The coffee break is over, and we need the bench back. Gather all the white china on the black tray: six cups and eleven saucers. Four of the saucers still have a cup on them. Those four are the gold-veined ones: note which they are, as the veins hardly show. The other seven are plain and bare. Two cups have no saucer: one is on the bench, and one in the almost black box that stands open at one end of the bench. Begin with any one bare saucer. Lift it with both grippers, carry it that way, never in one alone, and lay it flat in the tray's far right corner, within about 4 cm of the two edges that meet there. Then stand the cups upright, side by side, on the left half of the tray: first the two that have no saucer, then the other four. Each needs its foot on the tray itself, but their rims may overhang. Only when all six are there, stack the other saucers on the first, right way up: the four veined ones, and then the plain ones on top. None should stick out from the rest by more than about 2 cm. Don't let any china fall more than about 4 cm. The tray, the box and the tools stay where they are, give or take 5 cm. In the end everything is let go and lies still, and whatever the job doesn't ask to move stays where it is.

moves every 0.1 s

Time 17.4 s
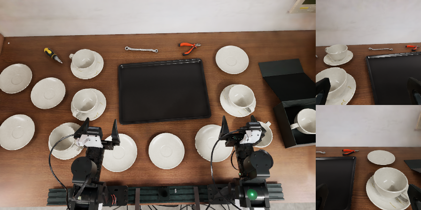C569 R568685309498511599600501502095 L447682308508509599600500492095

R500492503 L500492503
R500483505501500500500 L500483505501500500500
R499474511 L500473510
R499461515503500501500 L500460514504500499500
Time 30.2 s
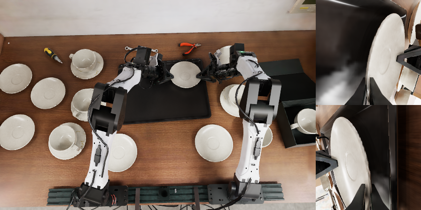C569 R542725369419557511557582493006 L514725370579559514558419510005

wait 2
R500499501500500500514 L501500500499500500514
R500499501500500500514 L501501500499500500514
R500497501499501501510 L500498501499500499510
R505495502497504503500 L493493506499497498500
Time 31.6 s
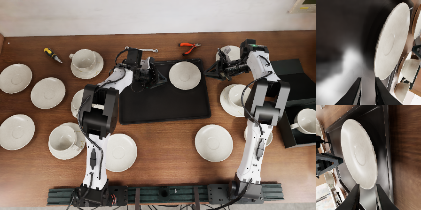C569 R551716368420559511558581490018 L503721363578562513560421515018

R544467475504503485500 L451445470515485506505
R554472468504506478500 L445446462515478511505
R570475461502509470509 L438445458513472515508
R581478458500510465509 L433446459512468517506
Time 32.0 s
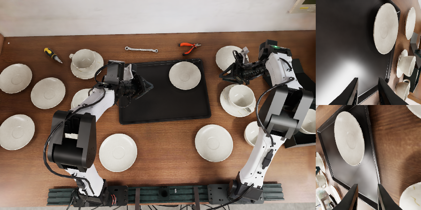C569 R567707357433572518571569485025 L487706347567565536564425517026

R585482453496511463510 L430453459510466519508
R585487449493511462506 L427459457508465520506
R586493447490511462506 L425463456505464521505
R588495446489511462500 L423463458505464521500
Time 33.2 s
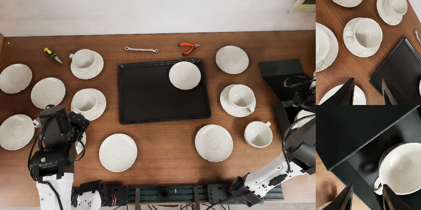C569 R635702322513599506587491451035 L428676305484578561558457569035

R516514482495499493500 L489485495504501505500
R510514485495499495500 L495486498504502503500
R507508487496500496500 L498486500504502503500
R505504488496500496500 L498487500504501502500
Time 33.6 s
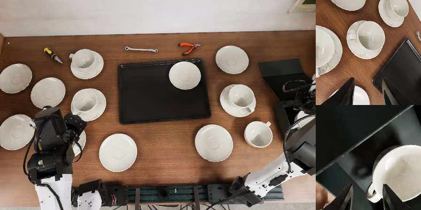C569 R637706321516599505587489452035 L426676304483577561560459569035

R505502488496500497500 L498487500504501502500
R505500489496500497500 L498487500504500502500
R505500489496500497500 L498489500503500502500
R505500489496500497500 L499493500
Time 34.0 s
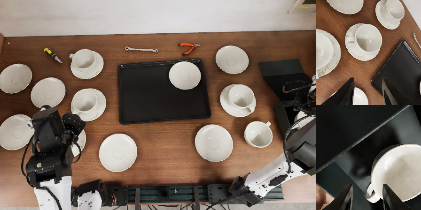C569 R637706320516599504587488452035 L426673304483575564561457567035

R504500491497500497500 L499497500
R503499494498500498500
R502497498
R501496500
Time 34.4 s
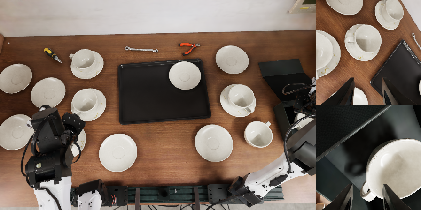C569 R638707318518598501587485453035 L426672304483575564561457567035

R500496500
R500496501
R500497501
R499498501
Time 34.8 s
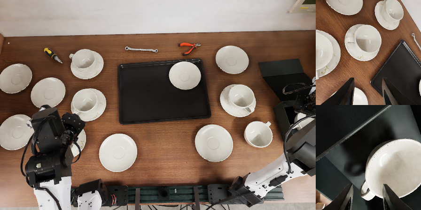C569 R638706318518598502587485453035 L426672304483575564561457567035

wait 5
R501506500499500500500
R502512500497500500500
R504523499495501500500
R506533498493501501500
R505538496491501502500
R503539494490501503500
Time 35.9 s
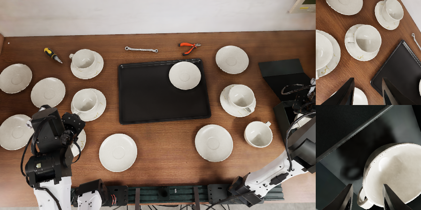C569 R640711318519598498586482453035 L426672304483575564561457567035

R502528496493500502500
R502520498495500501500
R501516499497500501500
R501516499497501501500
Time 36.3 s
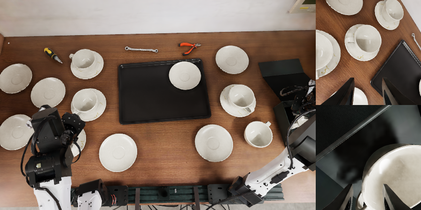C569 R640713317519598496586481453035 L426672304483575564561457567035

R500516498496501501500
R499516497496500502500
R499513498497500501500
R500508500
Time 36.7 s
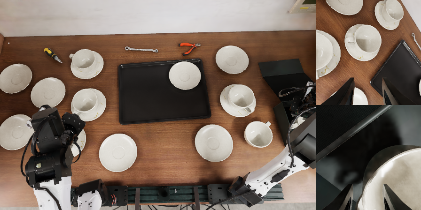C569 R640716317518598494587481454035 L426672304483575564561457567035

R500503500
R499502499
R499502500
hold
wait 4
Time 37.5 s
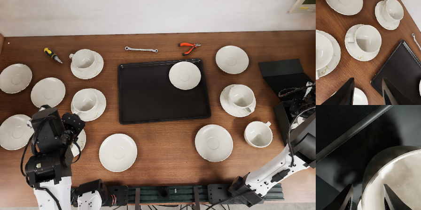C569 R641717317518598493587481454035 L426672304483575564561457567035

R499500500500500500465
R499500500500500500465
R500500500500501500489
hold
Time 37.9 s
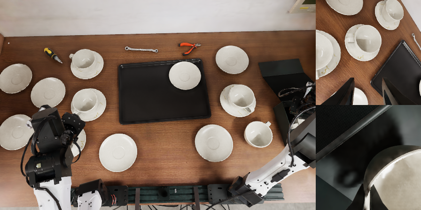C569 R640717317518598493586481453005 L426672304483575564561457567035

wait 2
R498490497501500500496
R495480494502500499496
R498454500505498496496
R501427507509497493496
R501410511510492492496
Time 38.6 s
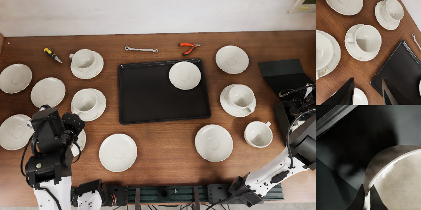C569 R638711314516598490587482454005 L426672304483575564561457567035

R501401516511487491496
R478422512506478495496
R455448507501471499496
R434466511500462499496
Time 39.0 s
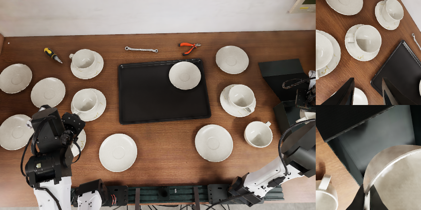C569 R629694317518598495594481473005 L426672304483575564561457567035

R424474514502456498496
R419478514504453497496
R420480516506452497496
R421483515506452498496
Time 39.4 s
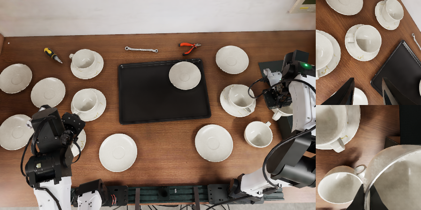C569 R602692322519598503596481521005 L426672304483575564561457567035

R421487514506452499496
R420490514506452499496
R419491514506452500496
R418493519505452500496
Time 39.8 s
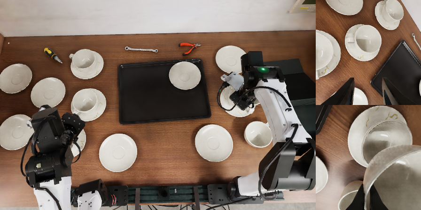C569 R578694327515598512577481561005 L426672304483575564561457567035

R417494524505453501496
R416496524505452501496
R415497525505452501496
R414495523506452502496
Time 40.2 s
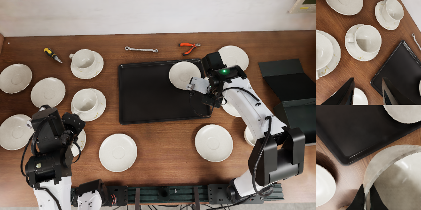C569 R546699334506598518531481593005 L426672304483575564561457567035

R414494522506451503496
R414495519505451503496
R413497518505451504496
R415495519505458504496
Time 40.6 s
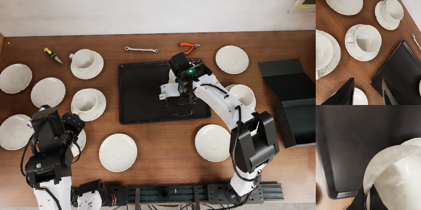C569 R523703339497598519489481598005 L426672304483575564561457567035

R417493519505465505496
R431492517505476505496
R445493512504484505496
R467495508503491504496
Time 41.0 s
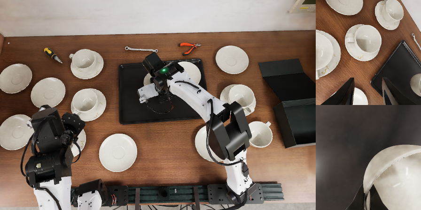C569 R499708344490598519461479590005 L426672304483575564561457567035

R482496506503495504496
R490491506503497504496
R491487507503498505496
R493487505503498504496
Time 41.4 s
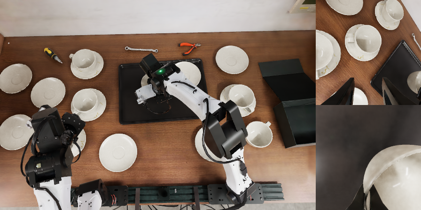C569 R497710344490598519460479589005 L426672304483575564561457567035

R492487505503498504496
R492487504502498504496
R493487504502498504496
R493487504502498504496
R494487505503498503496
R495488504502499503496
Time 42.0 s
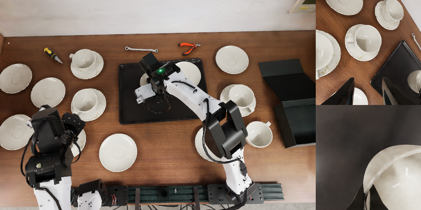C569 R496709345488597519459478588005 L426672304483575564561457567035

R497491503
R498493502
R500495500
R500497500
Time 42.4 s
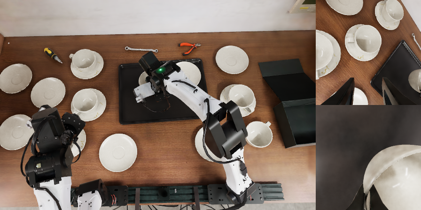C569 R495708346486597520459476588005 L426672304483575564561457567035

R501497500
R501497500
R501497500
R500497499
R500497499
R500497500
R501497500
R501497500
R500497500
R500503500
R500508500499500499496
R500519500498500498496
R500529500497500497496
R500533500496500496496
R502538499495500495496
R503537498494500495496
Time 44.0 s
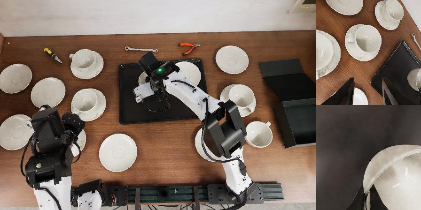C569 R495710346487597519459477588005 L426672304483575564561457567035

R502532499495500496496
R502526499496500496496
R501523499497500497496
R501523499497500497496
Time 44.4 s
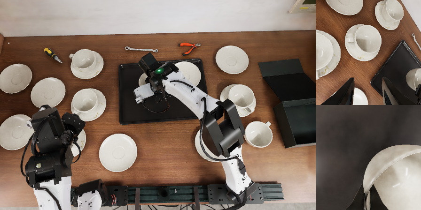C569 R495711346487597518459478588005 L426672304483575564561457567035

R502523499497500497496
R502521499497500497496
R501513499
R501505500
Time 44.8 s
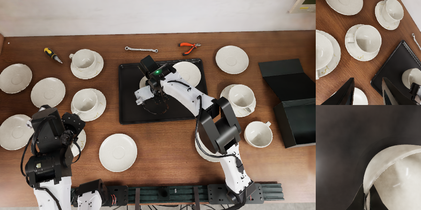C569 R495717345490598515458482589005 L426672304483575564561457567035

hold
hold
R500501500500500500515
R500501500500500500515
R500501500500500500511
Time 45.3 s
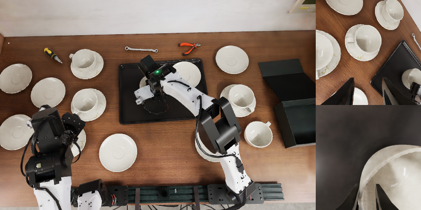C569 R495716346489598516458481589018 L426672304483575564561457567035

R501501499
R501501499
R501501499
R504491495
R507482490
R510472487500500501500
R513461485
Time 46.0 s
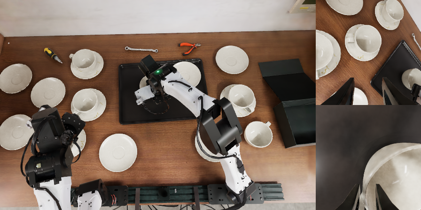C569 R496714345489598516458481589018 L426672304483575564561457567035

R525464482501505503500
R535475479500508503500
R554487472495520505500
R566491471492531508500
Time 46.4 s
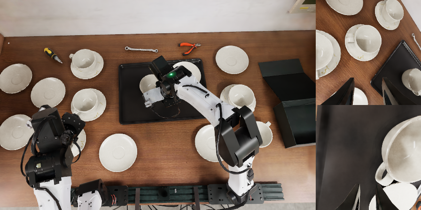C569 R505707339489598517463480591018 L426672304483575564561457567035

R572490466492540512506
R570488465493545515506
R568489462494547517507
R567492462495548518505
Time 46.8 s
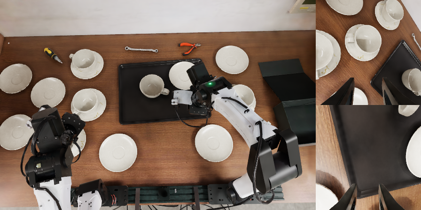C569 R531704329485597517507484598026 L426672304483575564561457567035

R566495461497549519507
R565497462498548519505
R564499462500547519506
R563501463502547519500
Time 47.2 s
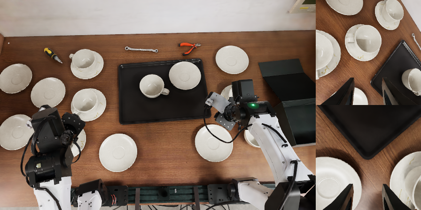C569 R556702317481594528558488580034 L426672304483575564561457567035

R562502464504546518500
R562502466506544518500
R561503468508543517500
R560504469510542515500
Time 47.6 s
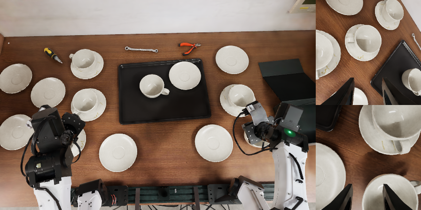C569 R582701305488589545593493537036 L426672304483575564561457567035

R556504471511537513500
R552503473511533512500
R541504477509522510500
R532505481508514508500
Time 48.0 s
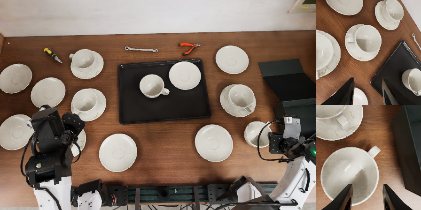C569 R606701294504582557600500492036 L426672304483575564561457567035

R518514492505506506500
R509518503505502503500
R497521506503499504500
R489523503501500506500
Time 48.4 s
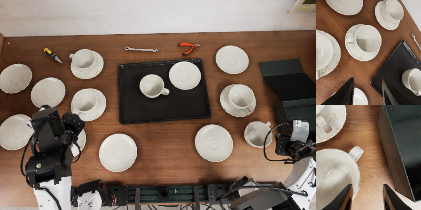C569 R613705295508580560599500488036 L426672304483575564561457567035

R488518501500500506500
R488512500500500506500
R489509499500500505500
R489508499501500505500
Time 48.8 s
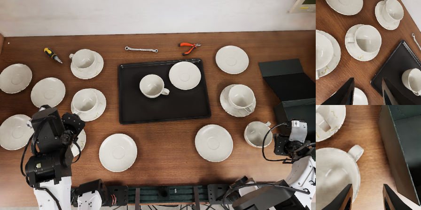C569 R612707295507580560599500488036 L426672304483575564561457567035

R489508499501500505500
R489508499501500505500
R491506499500500504500
R495502500
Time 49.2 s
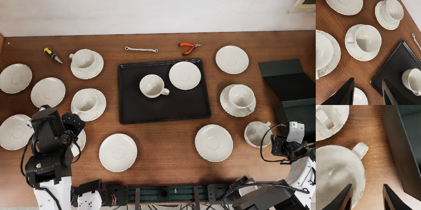C569 R610708295504580560599504488036 L426672304483575564561457567035

R497501500
R498501500
hold
hold
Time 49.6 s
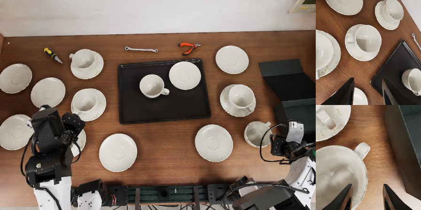C569 R610709295504580560599505488036 L426672304483575564561457567035

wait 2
R499506501501499503500
R498512503502499505500
R497519509503497510500
R495523513504496512500
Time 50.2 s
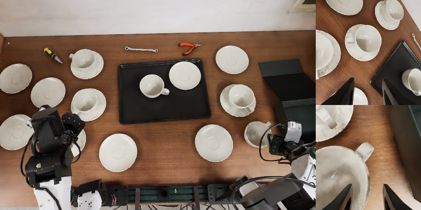C569 R609713297497579561599512490036 L426672304483575564561457567035

R495519514504496511500
R496513513505497509500
R498505509504498506500
R499501505503499503500
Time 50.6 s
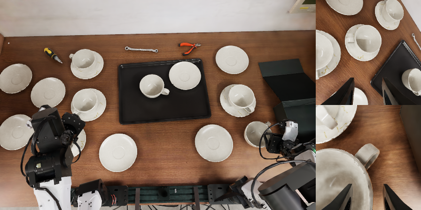C569 R608719299488576564597521493036 L426672304483575564561457567035

R501497504
R502497503
R502498503
R502498502
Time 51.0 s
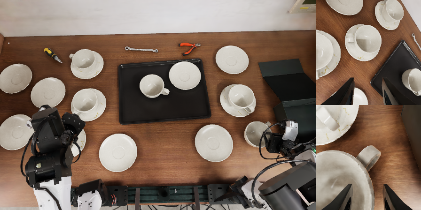C569 R607718300488576564597522493036 L426672304483575564561457567035

R502499502
R502499501
R502499501
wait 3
R502499501
R502499501
R502499501
R502499501
R502498501500500500464
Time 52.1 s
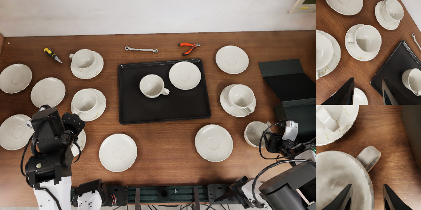C569 R608718300487575565597522493024 L426672304483575564561457567035

R502498501500500500464
R501499500500500500488
R500500499500500499492
R500500499499500500492
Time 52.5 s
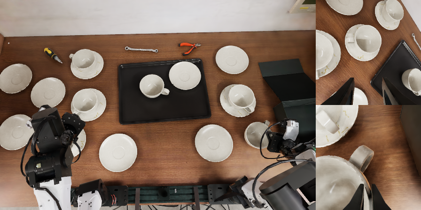C569 R608718301487575565597522493009 L426672304483575564561457567035

R500500499499499500492
R498493498501500497492
R496486497502500495492
R499463501505499492492
R501445505507499491492
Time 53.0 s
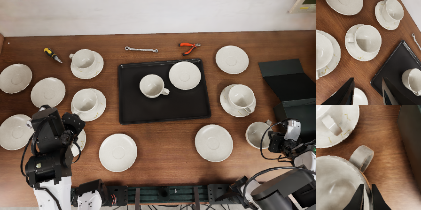C569 R607713299491575565598519493009 L426672304483575564561457567035

R497440513506498493492
R493441519506498495492
R473453529504497501492
R459463538503497504492
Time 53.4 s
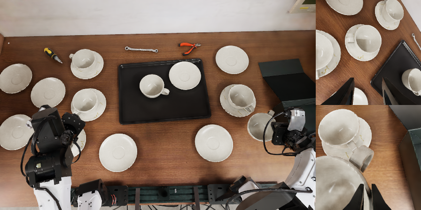C569 R604698305491574567599513499009 L426672304483575564561457567035

R443476548501497507492
R436485553499499509492
R433487556500501508492
R435487556501503507492
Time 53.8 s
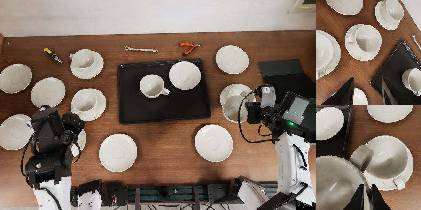C569 R578693325477572565597518516009 L426672304483575564561457567035

R436488556501504505492
R437488558501503504492
R438488560502503504492
R438488560504502503492
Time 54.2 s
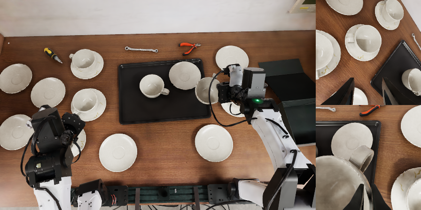C569 R553692344470571563595520523009 L426672304483575564561457567035

R437489560504501503492
R436490559505500502492
R436491559505500502492
R435492558505499502492
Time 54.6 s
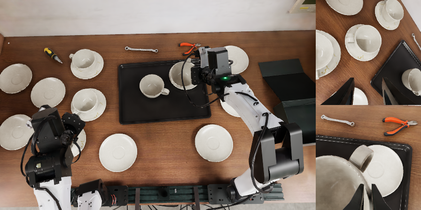C569 R529694363465570562593521530009 L426672304483575564561457567035

R435490559505499502492
R435490559505498502492
R443489552505499502492
R450489547505500502492
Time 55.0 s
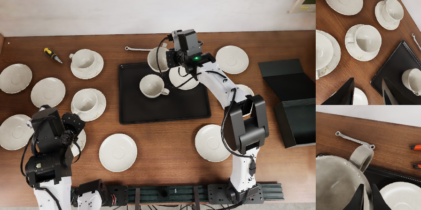C569 R507695382460568561591521537009 L426672304483575564561457567035

R464492535504502502492
R473494529504503502492
R487499517503504501492
R495502511502504501492
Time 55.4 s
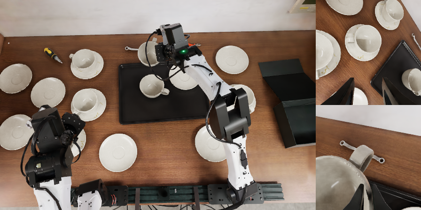C569 R499697389459568561590521538009 L426672304483575564561457567035

R499498506502504501492
R499493507503503502492
R499490506504503502492
R499490506503503502492
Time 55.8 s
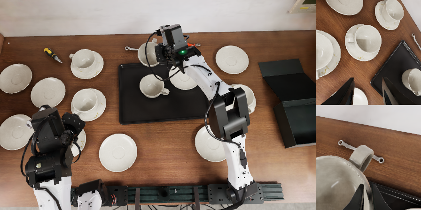C569 R499699390459568561590520537009 L426672304483575564561457567035

R500492504502503502492
R500492504502503502492
R500492504502502501492
R500493503
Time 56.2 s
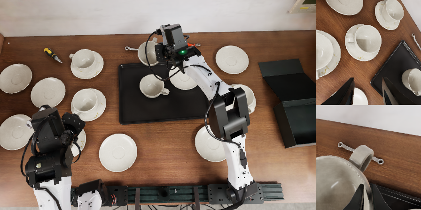C569 R499698390460567562591521536009 L426672304483575564561457567035

R499494502
R499494502
R498494501
R498494501
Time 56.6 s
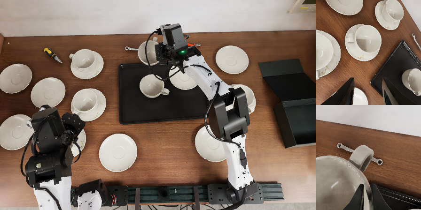C569 R499698390460567563591521535009 L426672304483575564561457567035

R498495501
R499497501
R500498500
hold
